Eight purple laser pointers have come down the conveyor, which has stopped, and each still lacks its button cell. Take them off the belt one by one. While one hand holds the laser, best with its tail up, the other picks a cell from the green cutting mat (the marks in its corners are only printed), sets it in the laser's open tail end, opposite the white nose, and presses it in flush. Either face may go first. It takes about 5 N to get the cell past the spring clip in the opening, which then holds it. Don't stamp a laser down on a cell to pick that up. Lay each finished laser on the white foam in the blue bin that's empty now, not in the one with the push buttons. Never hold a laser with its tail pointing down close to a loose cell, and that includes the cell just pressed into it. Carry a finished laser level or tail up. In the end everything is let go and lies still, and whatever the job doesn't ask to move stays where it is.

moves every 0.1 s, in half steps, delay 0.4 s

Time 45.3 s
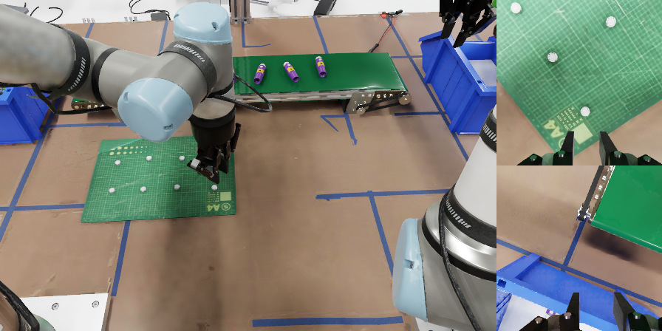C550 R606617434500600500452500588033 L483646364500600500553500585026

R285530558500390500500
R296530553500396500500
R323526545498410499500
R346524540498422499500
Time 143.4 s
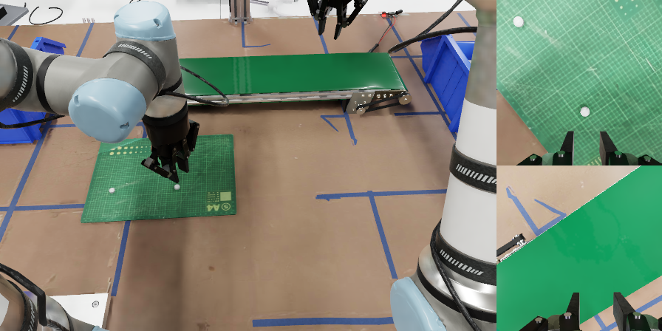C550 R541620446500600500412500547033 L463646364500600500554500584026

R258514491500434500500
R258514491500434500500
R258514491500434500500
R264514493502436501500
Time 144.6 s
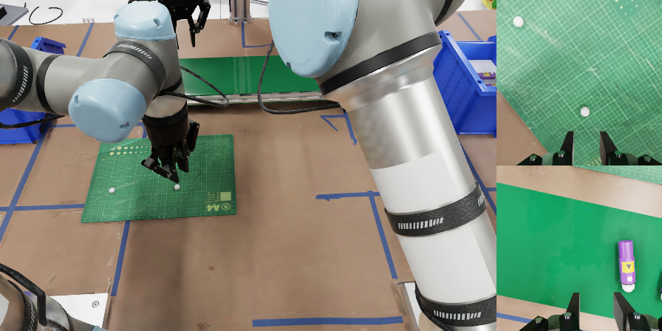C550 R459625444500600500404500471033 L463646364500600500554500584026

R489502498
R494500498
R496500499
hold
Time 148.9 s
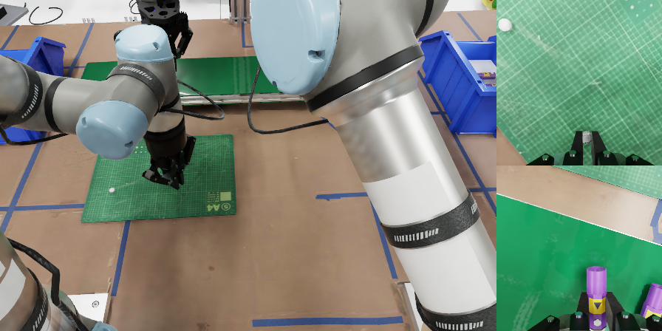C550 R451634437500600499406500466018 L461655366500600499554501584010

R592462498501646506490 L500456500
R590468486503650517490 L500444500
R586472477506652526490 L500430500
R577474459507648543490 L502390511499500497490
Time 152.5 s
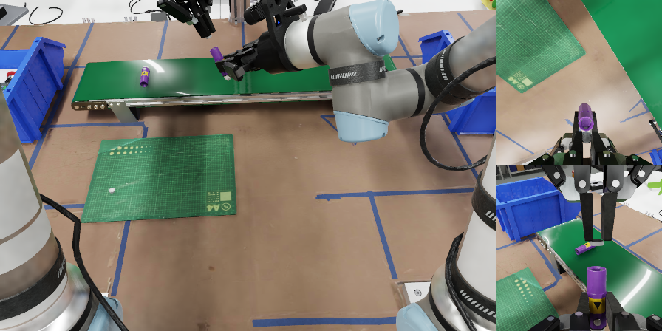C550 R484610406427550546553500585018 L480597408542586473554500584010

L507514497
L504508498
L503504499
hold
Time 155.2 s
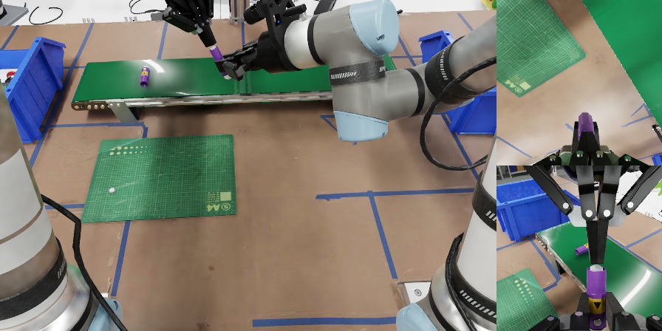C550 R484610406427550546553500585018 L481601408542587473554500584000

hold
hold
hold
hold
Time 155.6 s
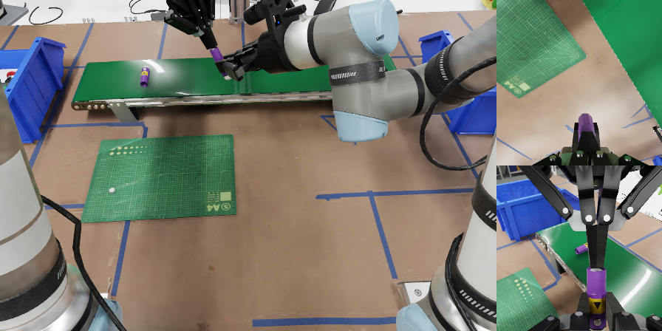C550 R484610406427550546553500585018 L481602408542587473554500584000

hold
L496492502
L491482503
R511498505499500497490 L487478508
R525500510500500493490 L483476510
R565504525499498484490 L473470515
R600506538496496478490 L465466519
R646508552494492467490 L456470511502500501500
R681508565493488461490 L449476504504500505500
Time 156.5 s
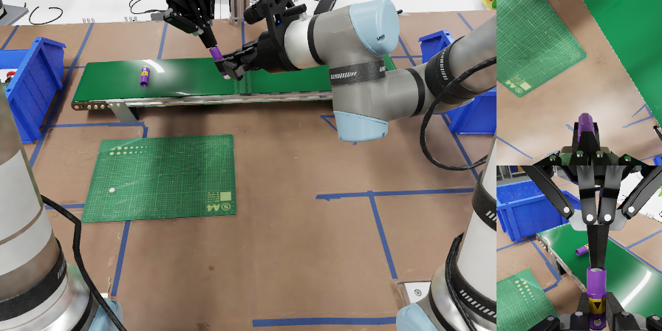C550 R484610406426550546553500585018 L481601408542587473554501584000

R706508572492486455490 L444494483506500509500
R720506576491484453490 L439508465509500511500
R728506578490484452490 L429530441513500516500
R731506577488482450490 L419544424515500520500
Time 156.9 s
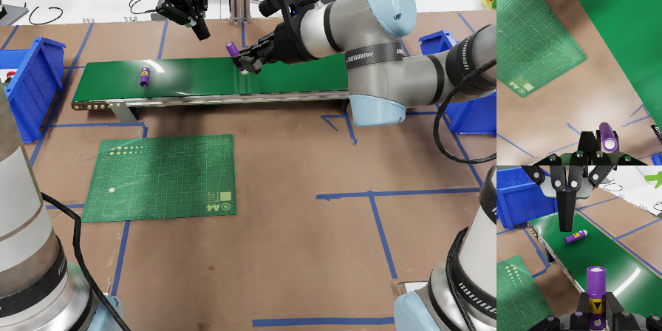C550 R495610410430556544551496586018 L477598409542587473554501584000

R734504576487480452490 L410554411516500523500
R734504576487480452490 L405560402516500526500
R735504575486478454490 L401564397518500527500
R735504575484478453490 L399566393518498527500
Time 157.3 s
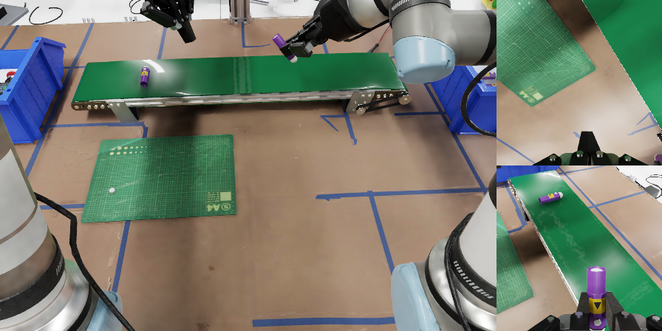C550 R520610420440570539544489589018 L470599405538589476554500584000

R737506576483478454490 L397566392520498528500
R737506576483478454490 L397568392520498528500
R736506578480476455490 L399570393518500530500
R736506578480476455490 L400574395518500530500
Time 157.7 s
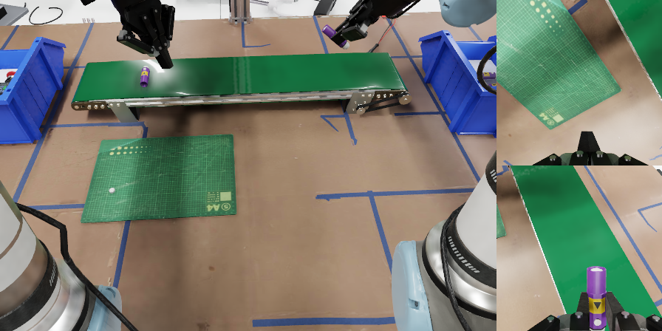C550 R548611430453583531534485593018 L459606394528594482554500584000

R736506578479476456490 L405582398518500527500
R736506578479476456490 L409590403516500526500
R734510576478476458490 L418602414514500522500
R732514575477476460490 L427612426512500521500
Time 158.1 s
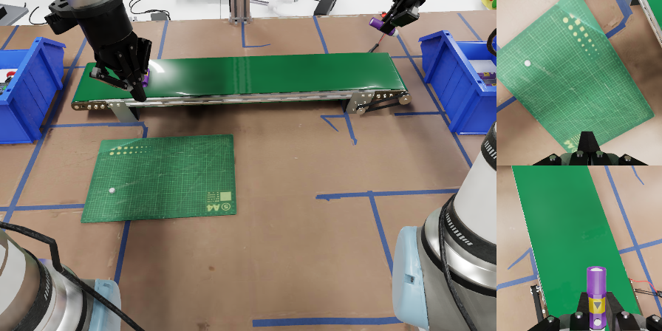C550 R576611440467592522523486596018 L447615381517598489554500584000

R709542567477478462490 L445612443509500516500
R686570558478480468490 L457610456506500512500
R640620543483484476490 L472596471504500508500
R602660529488488482490 L481584482504500505500
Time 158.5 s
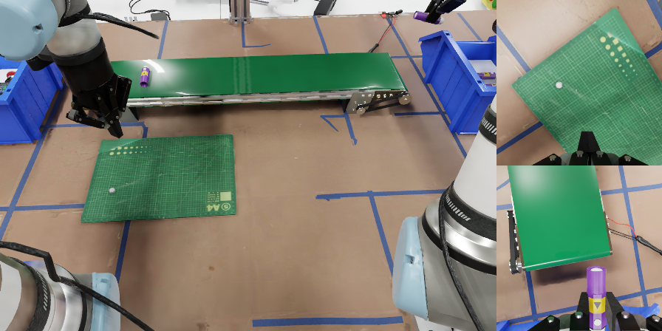C550 R604611450483598512511490599018 L436626369506600496554500584000

R564678517492492490490 L488564489
R536684508495496494490 L492548494
R520662499 L495530497
R509638497 L496518499
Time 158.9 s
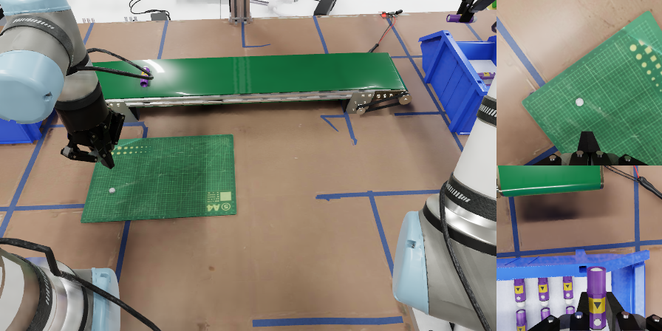C550 R626619458496600503501497600018 L431639363501600499554500584000

R506606495 L497508501
R503582495 L497504501
R502554494
R502536494
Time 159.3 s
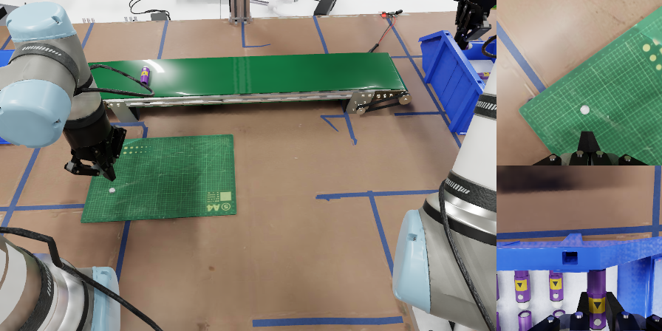C550 R632639460499600501499499600018 L430645362500600500554500584000

R502522494498500499515 L497500501500500500526
R502514494498500499515 L499498502500500500526
R502508494498500499515 L499498502500500500526
R502506494498500499515 L500498500500500500526
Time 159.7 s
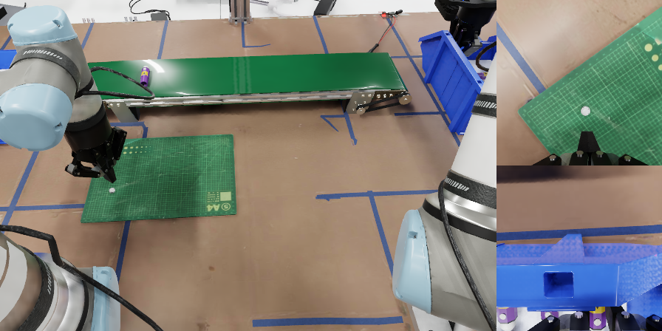C550 R632649460499600501499499600018 L430646362500600500554500584000

R502506494497500501509 L500498500500500500516
R501504496
hold
hold
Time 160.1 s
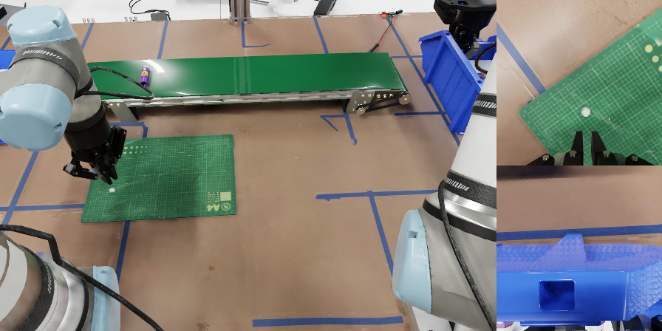C550 R632650460500600501499499600028 L430646362500600500554500584017

hold
hold
hold
hold
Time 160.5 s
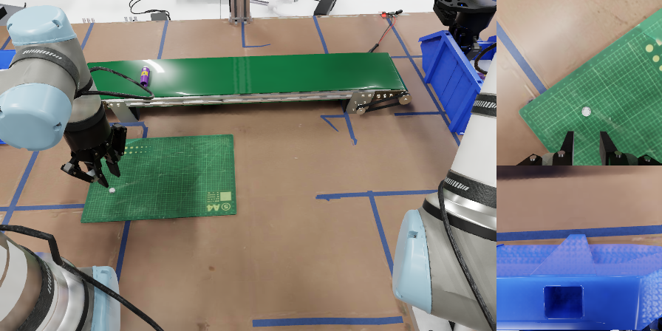C550 R632651459500600500499500600033 L430646362500600500554500584026

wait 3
R500486500
R500470500
R500426500
R500386500
R491342499501498498500
R484310499501496498500
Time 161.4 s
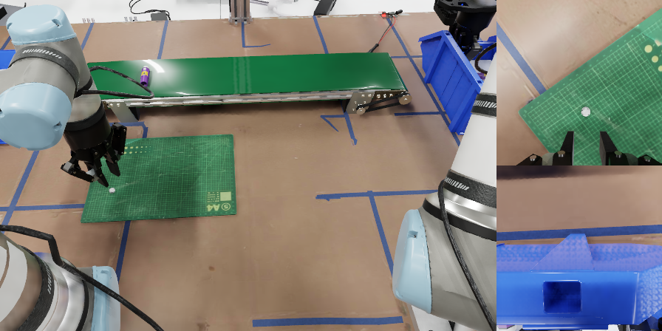C550 R632651459499600499499501600033 L430646362500600500554500584026

R450314495503488499500
R418330492502480501500
R368376487502468501500
R326416484502458501500
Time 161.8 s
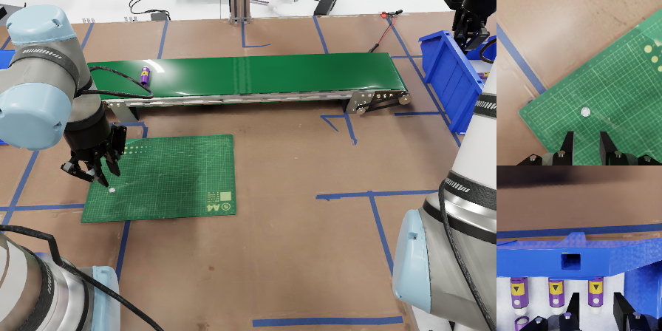C550 R632639460499600500499500600033 L430646362500600500554500584026

R294456482503450499500
R273482477503446499500
R261500476503444499500
R258506477503442499500
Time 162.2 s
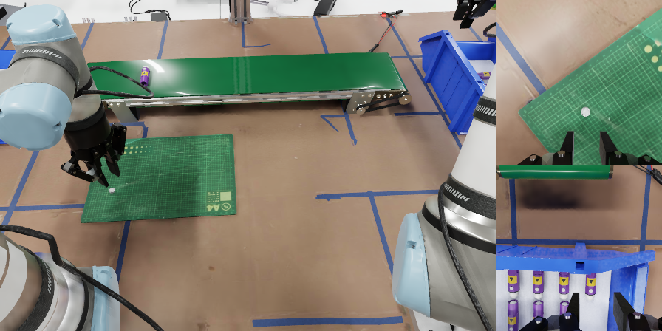C550 R624619459499600500491500600033 L430646362500600500554500584026

R257510476503442499500
R255512474503440499500
R255514474503440499500
R252514475503440499500
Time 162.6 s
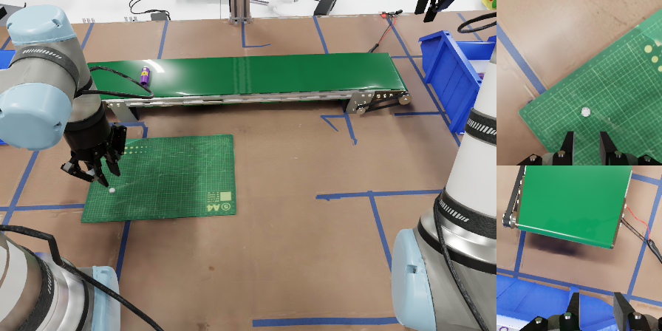C550 R598615457499600501470499595033 L430646362500600500554500584026

R252516475503440499500
R252518475503440499500
R254516476503442499500
R254516476504442498500
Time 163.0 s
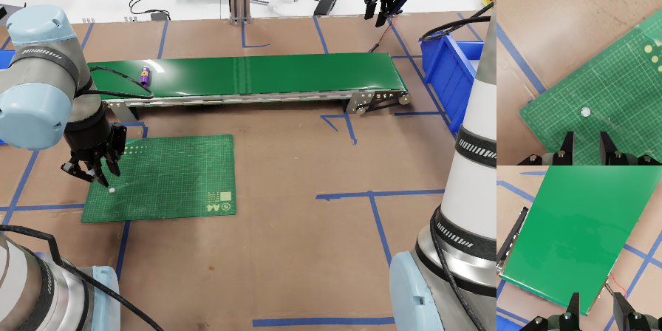C550 R568617455499600502447497585033 L430646362500600500554500584026

R254516476504442498500
R254516476504440498500
R254516476504440498500
R252516475504440498500
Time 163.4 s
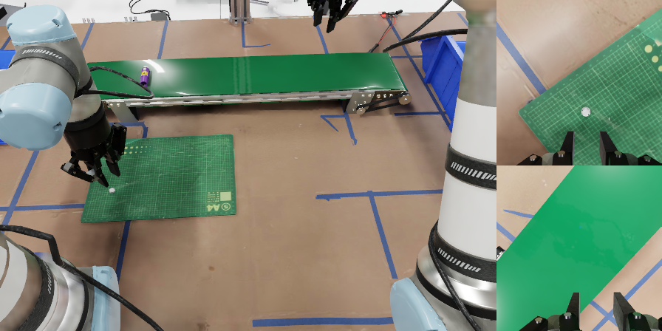C550 R538619452498600503428497569033 L430646362500600500554500584026

R252516475504440498500
R252516475504440498500
R252516475504440498500
R254516473504440498500
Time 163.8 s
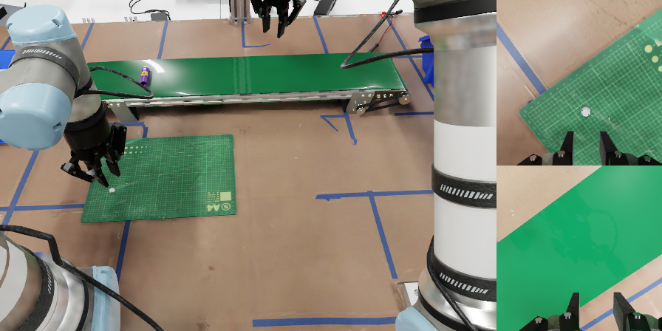C550 R509620450498600504413496550033 L430646362500600500554500584026

R258516474502442497500
R262516474502444497500
R288516475502450497500
R313514478502456497500
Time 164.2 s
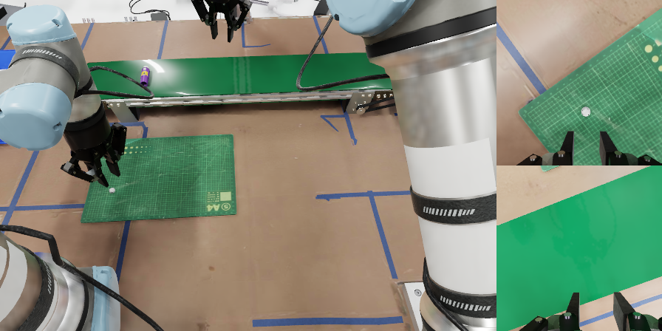C550 R479622447497600506404496526033 L430646362500600500554500584026

R357512482502466497500
R394510485501474498500
R432508489501482498500
R460506492501490498500
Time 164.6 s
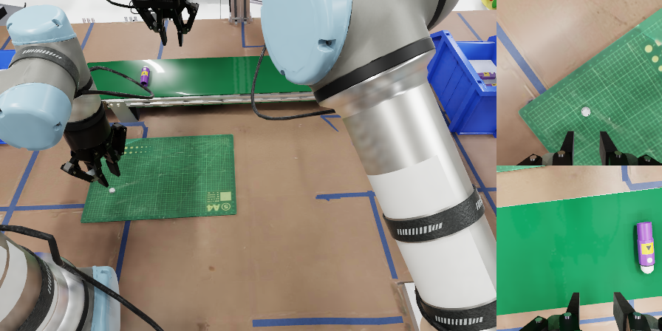C550 R451623445497600506400497503033 L430646362500600500554500584026

R479504495
R491504496
R495502497
R497502498
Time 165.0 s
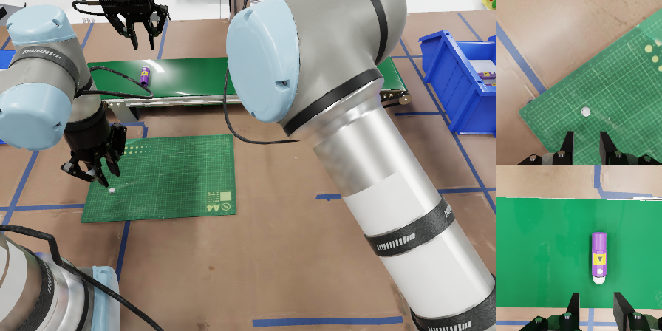C550 R437624443497600507400497491033 L430646362500600500554500584026

hold
hold
hold
hold
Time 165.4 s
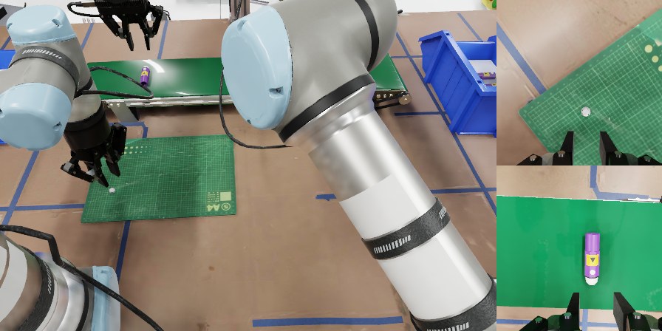C550 R435625443497600507401498490033 L430646362500600500554500584026

hold
hold
R502512494 L498510503
R502522487 L494520505
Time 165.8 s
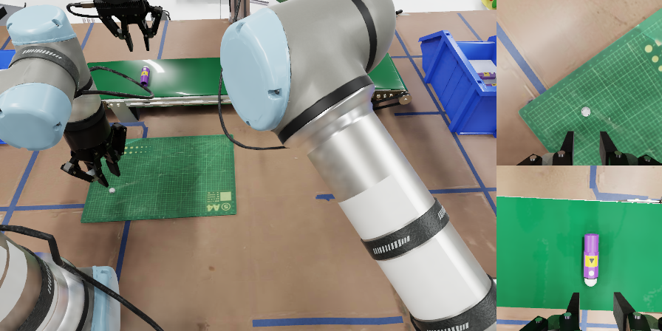C550 R435625443497600507401498490033 L430646362500600500554500584026

R503546475497500501500 L490540508
R503564463 L483556510
R502570465497502501500 L484558509
R502572470 L485556507
R500562478 L491546503
R499552487 L493538503
R500534493 L497526501
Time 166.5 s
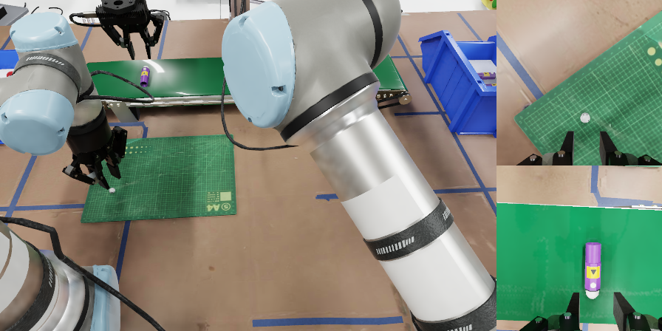C550 R435630440498600506401498490033 L429650363500600500554500584026

R499520497 L497518501
R498510499 L498510499
R498502499 L498506499
hold
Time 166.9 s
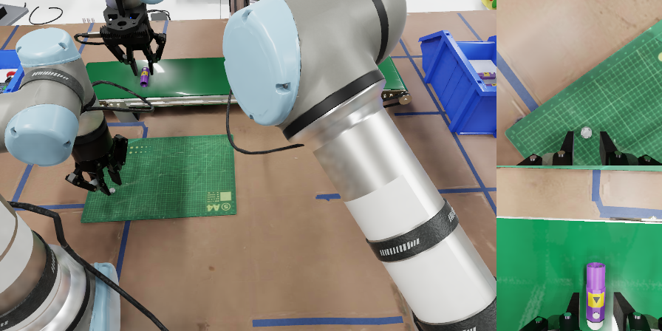C550 R435639437498600505400498490033 L427656364500600500554500584026

hold
hold
hold
hold
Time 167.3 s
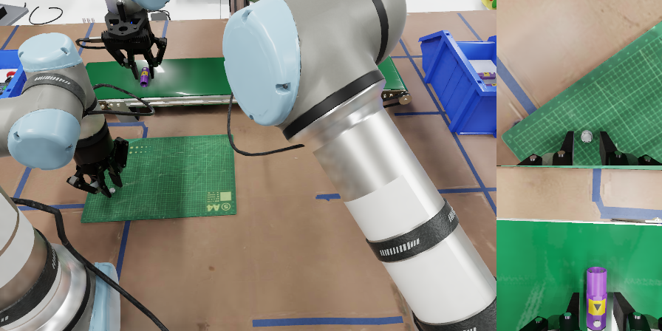C550 R435640437498600505400498491033 L427657364500600500554500584026

hold
R500498500500500500468 L500500500500500500474
R500498500500500500468 L502500501500500500474
R500498500500500500468 L502500501500500500474
hold
R502500501500500500482 L502498501500500500484
R502500501500500500483 L502498501500500500490
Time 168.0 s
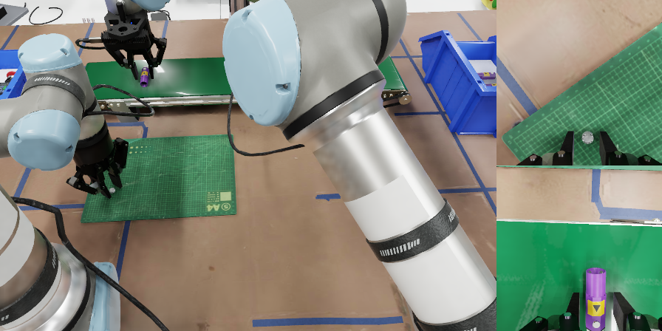C550 R435641437498600505400498491033 L427657364500600500554500584026

R500486500500500500483 L499488502500500500490
R501472498500500500483 L499478502500500500490
R506434495498506499490 L499464502
R511398491498510499490 L499454502
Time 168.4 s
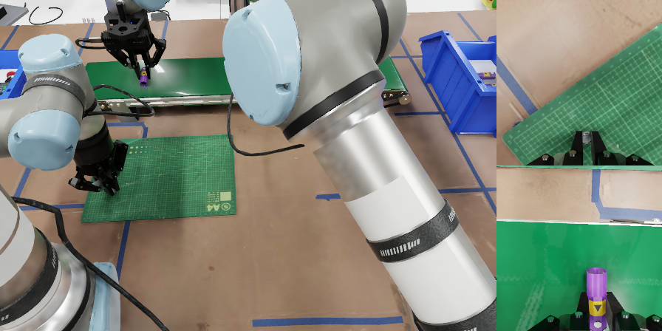C550 R435640437498600505400498491018 L427658364500600500554500584010

R529388479498536499490 L499448502
R545390470498558499490 L500444500
R568412457500592500490 L500430500
R588438447499620502490 L500416500
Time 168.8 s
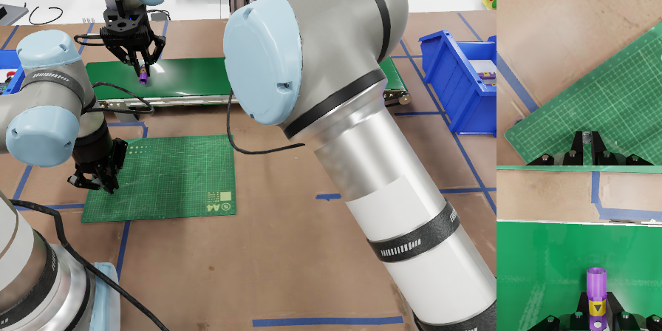C550 R435637437498600505400498491018 L427655364500600500554500584010

R601456438502638511490 L508380510499500497490
R609466434504648522490 L515346517498500496490
R613472432506648541490 L540324544494500488490
R614474430509646555490 L563312568490500483490
